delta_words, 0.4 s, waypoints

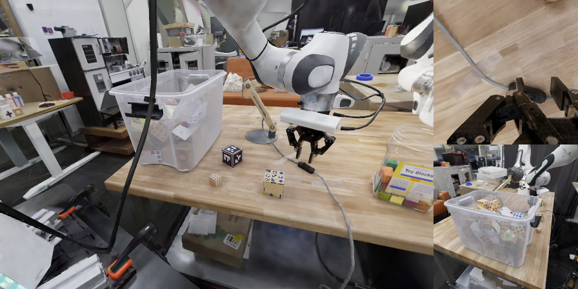R 264 354 521, 0 100 2, -75 -1 66, 36. Camera 425, -3 49 87, 100 5 0

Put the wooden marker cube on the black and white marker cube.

R left 67 up 22 near 42 ccw 14 open 50
